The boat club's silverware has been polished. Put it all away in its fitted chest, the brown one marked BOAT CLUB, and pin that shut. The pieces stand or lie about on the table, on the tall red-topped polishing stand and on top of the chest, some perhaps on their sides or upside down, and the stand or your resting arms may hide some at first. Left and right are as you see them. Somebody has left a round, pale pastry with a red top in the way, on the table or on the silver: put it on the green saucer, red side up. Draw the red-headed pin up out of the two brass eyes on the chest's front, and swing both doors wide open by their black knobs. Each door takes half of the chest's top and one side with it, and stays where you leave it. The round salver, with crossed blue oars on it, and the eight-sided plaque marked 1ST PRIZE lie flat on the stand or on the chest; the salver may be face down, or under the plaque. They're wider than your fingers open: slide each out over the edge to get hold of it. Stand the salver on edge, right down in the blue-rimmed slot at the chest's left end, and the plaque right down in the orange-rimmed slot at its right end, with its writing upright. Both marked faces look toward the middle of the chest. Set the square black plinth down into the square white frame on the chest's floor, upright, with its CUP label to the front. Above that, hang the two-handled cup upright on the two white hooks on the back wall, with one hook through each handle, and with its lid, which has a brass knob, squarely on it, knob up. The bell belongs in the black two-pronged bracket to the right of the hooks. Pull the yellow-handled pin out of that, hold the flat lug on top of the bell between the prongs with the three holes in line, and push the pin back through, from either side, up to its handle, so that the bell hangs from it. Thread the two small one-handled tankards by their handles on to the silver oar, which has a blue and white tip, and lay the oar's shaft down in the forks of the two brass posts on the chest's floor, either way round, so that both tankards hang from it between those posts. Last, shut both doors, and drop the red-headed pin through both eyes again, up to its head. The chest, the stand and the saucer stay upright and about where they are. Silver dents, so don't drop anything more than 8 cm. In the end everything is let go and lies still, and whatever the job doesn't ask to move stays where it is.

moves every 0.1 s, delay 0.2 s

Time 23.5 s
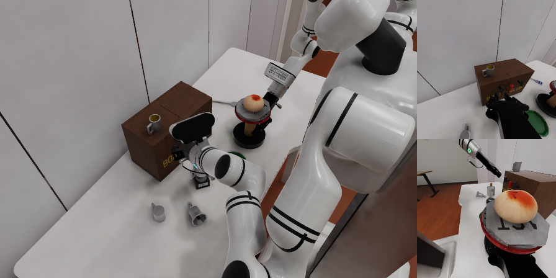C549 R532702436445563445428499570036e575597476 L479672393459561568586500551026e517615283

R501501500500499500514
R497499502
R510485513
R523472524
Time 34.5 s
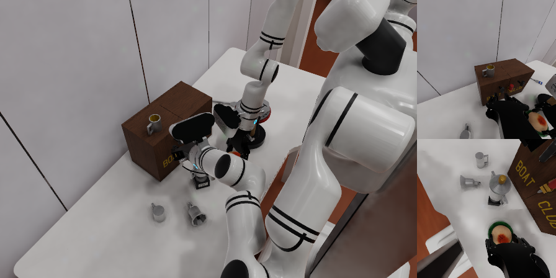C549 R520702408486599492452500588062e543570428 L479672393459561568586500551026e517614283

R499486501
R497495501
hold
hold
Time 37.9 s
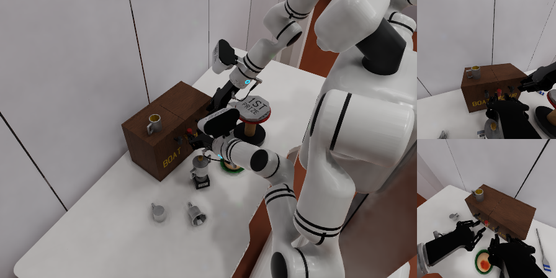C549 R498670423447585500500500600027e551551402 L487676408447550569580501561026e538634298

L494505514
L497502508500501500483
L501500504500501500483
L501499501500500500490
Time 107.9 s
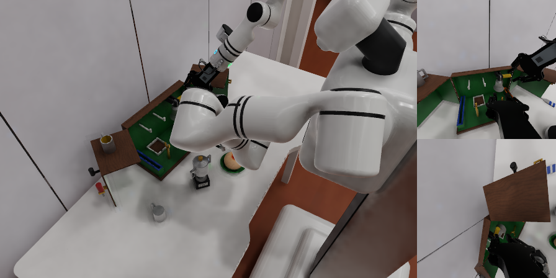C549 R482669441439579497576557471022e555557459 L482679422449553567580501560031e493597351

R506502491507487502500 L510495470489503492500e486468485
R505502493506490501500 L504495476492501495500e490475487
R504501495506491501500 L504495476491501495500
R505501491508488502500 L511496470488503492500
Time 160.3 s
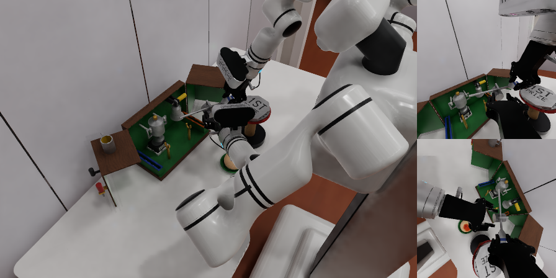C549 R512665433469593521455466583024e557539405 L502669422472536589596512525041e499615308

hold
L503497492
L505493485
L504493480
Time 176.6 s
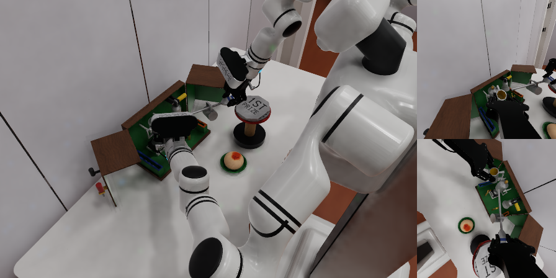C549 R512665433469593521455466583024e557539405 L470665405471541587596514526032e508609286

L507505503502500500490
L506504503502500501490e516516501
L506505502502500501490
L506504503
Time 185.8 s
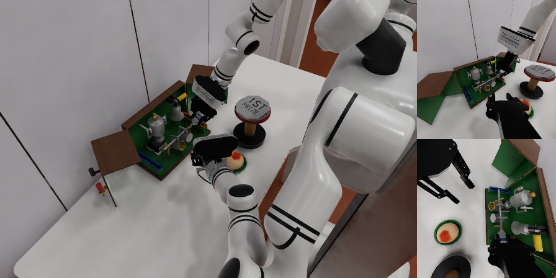C549 R487688435462592504424466555024e544564432 L495679395474552582596506527041e515609281

R496500504
R498502503
R500505501
R500506500
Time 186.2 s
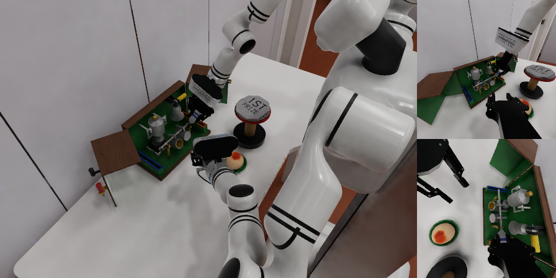C549 R485688436462592505424466556024e544565434 L495679395474552582596506527041e515609281

R500503500
hold
hold
hold
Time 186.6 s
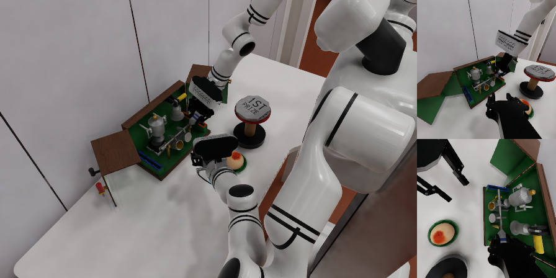C549 R485690436462592505424466556024e543567434 L495679395474552582596506527041e515609281

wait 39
R500502500
R500503500
R501505500
R502505499
R502505499
R501505499
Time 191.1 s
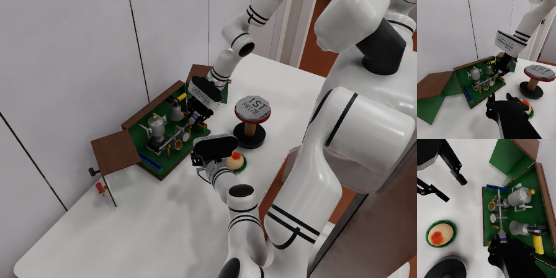C549 R485691437461592505424465556024e543567434 L495679395474552582596506527041e515609281

R501505499
R501505499
R501504499
R501503499
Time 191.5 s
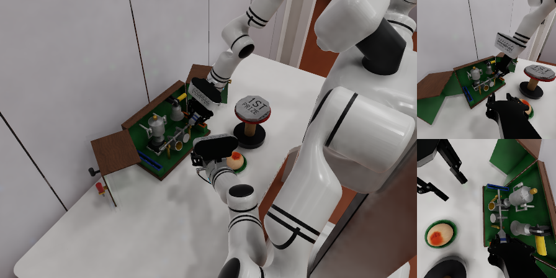C549 R485692437461592505425465556024e543568434 L495679395474552582596506527041e515609281

R501502499
R500500500
hold
hold
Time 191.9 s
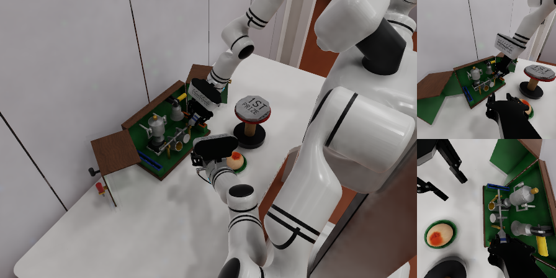C549 R485692437462592505424465555024e543569434 L495679395474552582596506527041e515609281

hold
hold
R500500500500500500514
R500500500500500500512
R500501500500500500508
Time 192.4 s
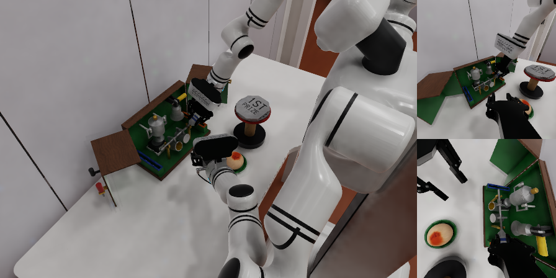C549 R485692437462592505424466556027e543569435 L495679395474552582596506527041e515609281

R501501500
hold
hold
R506486498
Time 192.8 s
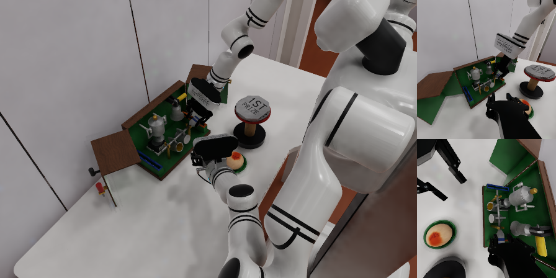C549 R485692437461592505424465556034e543567434 L495679395474552582596506527041e515609281

R512473497
R512473498498507499488
R516481498495514497488
R521487497494515495492
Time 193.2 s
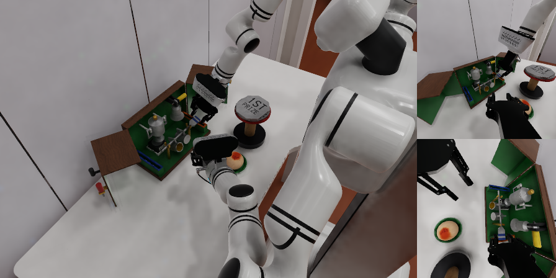C549 R490685436463593505426468559031e544561433 L495679395474552582596506527041e515609281

R521488497494515495500
R520487497494516495500
R521487497494516495500
R521488497494516496500
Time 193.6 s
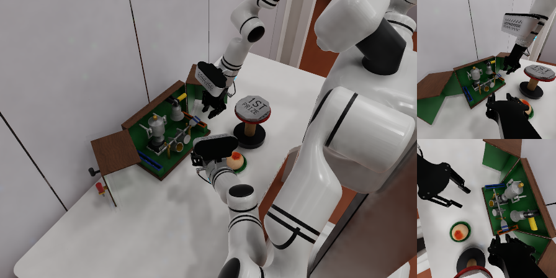C549 R499681435472596504440479577023e547553434 L495679395474552582596506527041e515609281

R521488497494516495500
R511492498497509497500
R509493499497507498500
R514493498496509497500
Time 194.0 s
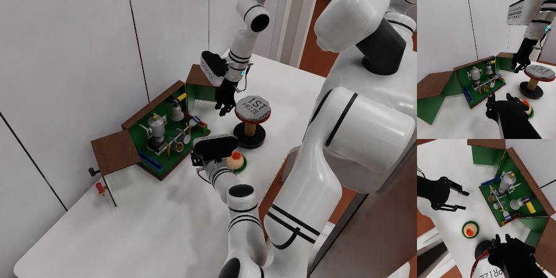C549 R507676433479598502455489589023e549548437 L495679395474552582596506527041e515609281

R513493498496510497500
R507495499498506499500
R506496499498505499500
R506496499498505498500
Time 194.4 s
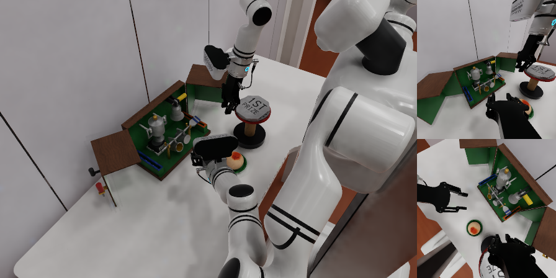C549 R512674433483599500465494594023e551545438 L495679395474552582596506527041e515609281

R506496499498505498500
R506497499498505499500
R507497499498505499500
R506496499498504499500
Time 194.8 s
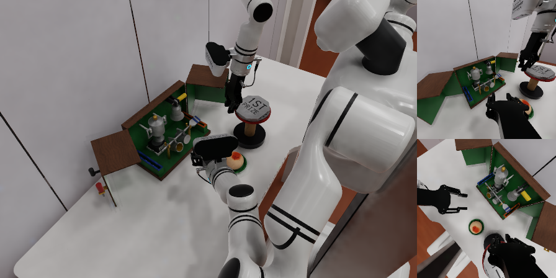C549 R515673432485599498472498596023e552544439 L495679395474552582596506527041e515609281

R505496500499504499500
R503498499
hold
hold
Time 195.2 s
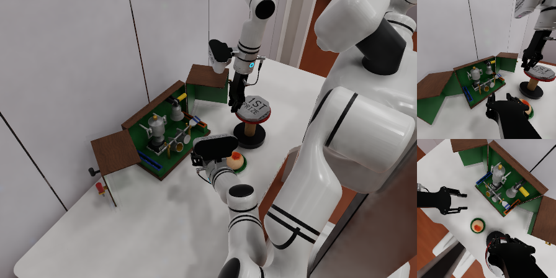C549 R517672432486599497477500597023e553543440 L495679395474552582596506527041e515609281

hold
R500503500
R500506500
R500505500
R501505501
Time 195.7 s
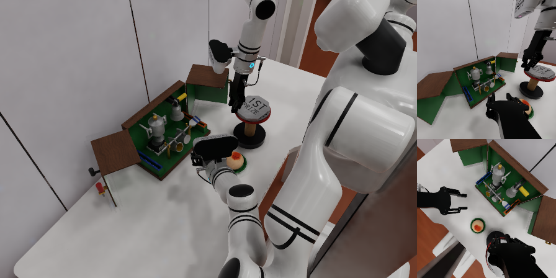C549 R517673432486599497477499597023e552543440 L495679395474552582596506527041e515609281

R500507500
R501506500
R500504500
R500504501
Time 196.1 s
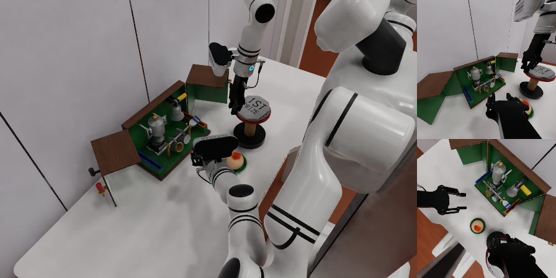C549 R517675432486599497477500597023e551544440 L495679395474552582596506527041e515609281

R503503501
R506502501
R506501501
R504499502
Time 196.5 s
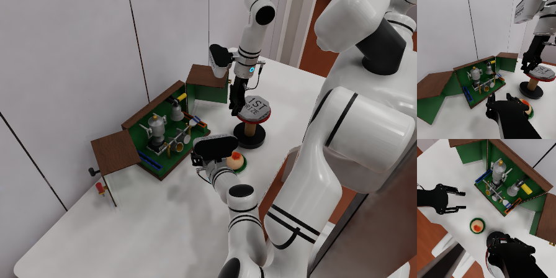C549 R518676432487599497477500597023e551545440 L495679395474552582596506527041e515609281

R506499502
R506499502
R505499502
R505499502
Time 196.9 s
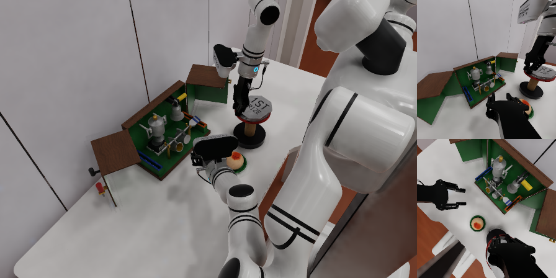C549 R521676433487599497477500597023e552544440 L495679395474552582596506527041e515609281

R505500501
R505500501
R505499502
R505499502
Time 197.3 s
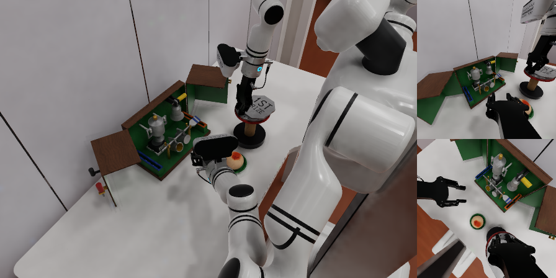C549 R523676433487599497477500597023e552543440 L495679395474552582596506527041e515609281

R505500502
R506500502
R505499502
R505499501
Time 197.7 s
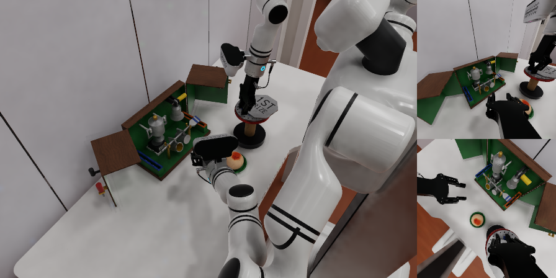C549 R526676434487599497477500597023e552543440 L495679395474552582596506527041e515609281

R505500501
R505500501
R502499501
hold
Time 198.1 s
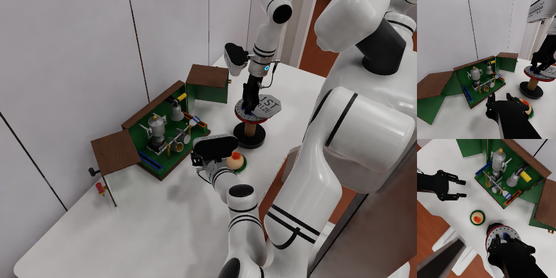C549 R528676434487599497477500597023e553542440 L495679395474552582596506527041e515609281

hold
hold
R502490503497502501500
R505480506495504502500
R515482513491508504500
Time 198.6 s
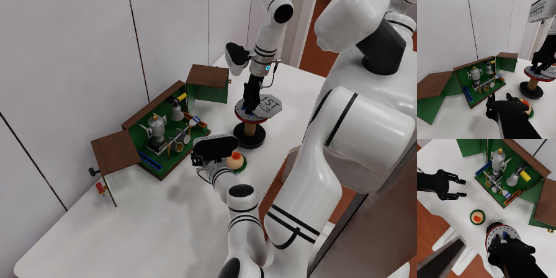C549 R528674434486599496477501597023e556541444 L495679395474552582596506527041e515609281

R523488516487511506500
R528492521485513505500
R526492522485513506500
R529493525486515505500
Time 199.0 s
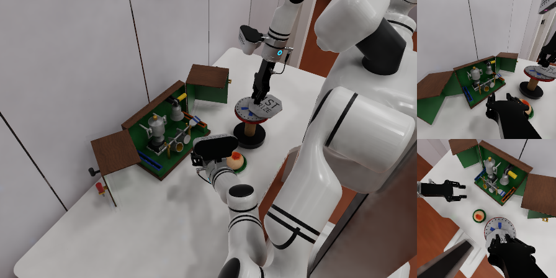C549 R536668439479596481487517598023e572540463 L495679395474552582596506527041e515609281

R532494525486515504500
R533496524486515504500
R535498524486516503500
R533500519485516503500
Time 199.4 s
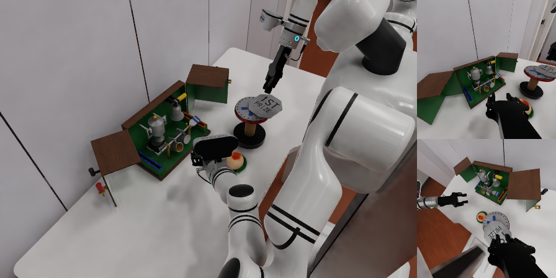C549 R545664447465587466499536593023e603548482 L495679395474552582596506527041e515609281

R529502515485516503500
R526503510485515504500
R522502506485514505500
R519502503484514505500
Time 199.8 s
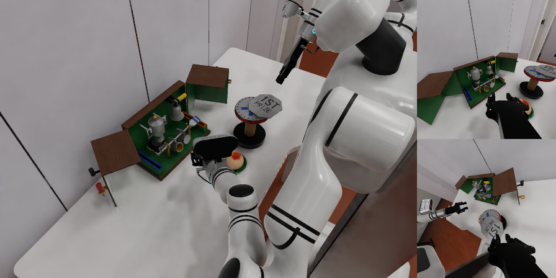C549 R555663454452576457512554583023e626557483 L495679395474552582596506527041e515609281

R515502502485513506500
R512503500485513507500
R510503499485513507500
R508504497486512508500
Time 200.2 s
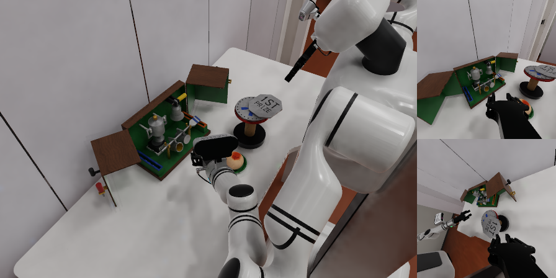C549 R562664456437562453520571567023e637567480 L495679395474552582596506527041e515609281

R505504496486512508500
R503506493486512508500
R501506492486512509500
R499507489486511510500
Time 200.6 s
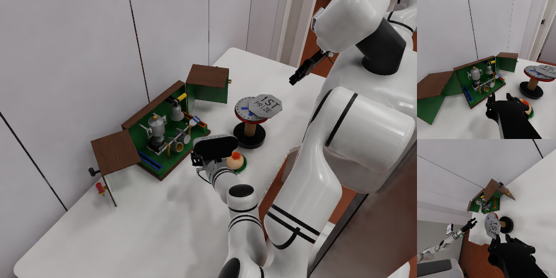C549 R564666456424546454522585548023e644581476 L495679395474552582596506527041e515609281

R497508488486511510500
R493509485486511510500
R491511483487511510500
R491510483488511509500
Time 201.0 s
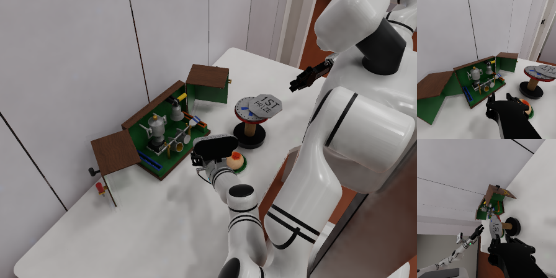C549 R564669452412526461516595527023e646597469 L495679395474552582596506527041e515609281

R492508485489509508500
R493507489491507507500
R494503493495504504500
R495502494496503504500
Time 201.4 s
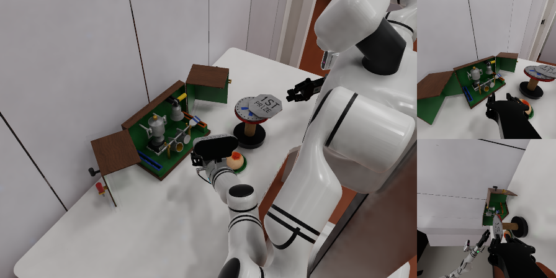C549 R561673446405511470508599511023e644612460 L495679395474552582596506527041e515609281

R497503495496504504500
R495503493496504503500
R495502495496503503500
R497503496496504503500
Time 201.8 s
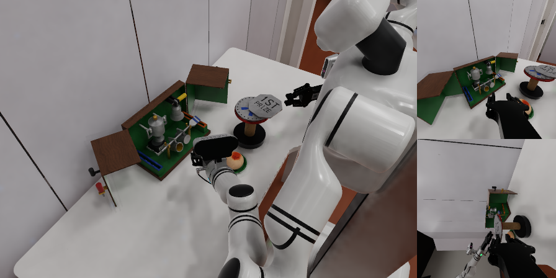C549 R560674444404506473504600506023e641619454 L495679395474552582596506527041e515609281

R495503495496504504500
R497502495497503503500
R497499497
hold
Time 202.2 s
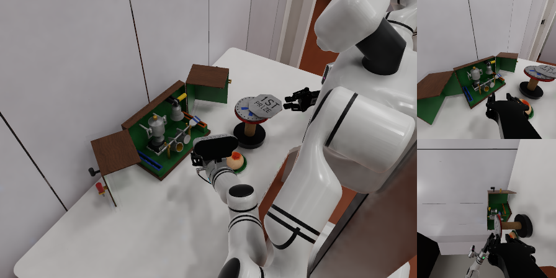C549 R559676442403501477501600500023e638623450 L495679395474552582596506527041e515609281

hold
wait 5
R494500500
R488500500
R485500499
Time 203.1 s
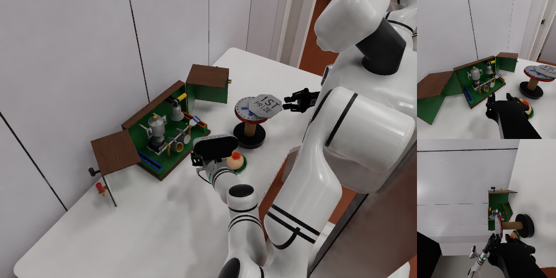C549 R558676442402500478500600500023e637624450 L495679395474552582596506527041e515609281

R484500498
R486499498
R488500499
R494500500500499500478
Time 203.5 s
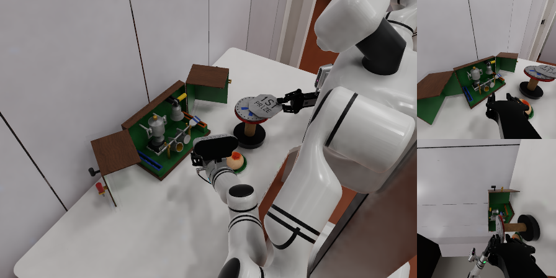C549 R551676441402500478500600500023e637624450 L495679395474552582596506527041e515609281

R498500500500499500478
R499500500500500500489
R500500500500500500495
R500501500500500500495
